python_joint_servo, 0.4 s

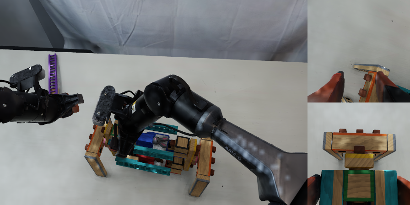R joints 49 106 -94 19 58 -39, 261 88 222, 9 49 -87, 99 -16 1, 79. L joints 0 73 -58 -12 50 -18, 305 225 240, 49 -20 -85, 18 -93 33, 35. Camera -7 -9 758, 55 3 -83, 5 -100 0
right.servo_j([0.848, 1.845, -1.633, 0.330, 1.020, -0.683])
right.gripper.move(0.079)
left.servo_j([0.008, 1.279, -1.008, -0.211, 0.877, -0.306])
left.gripper.move(0.035)

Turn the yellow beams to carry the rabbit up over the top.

right.servo_j([0.795, 1.891, -1.689, 0.361, 1.049, -0.740])
right.gripper.move(0.039)
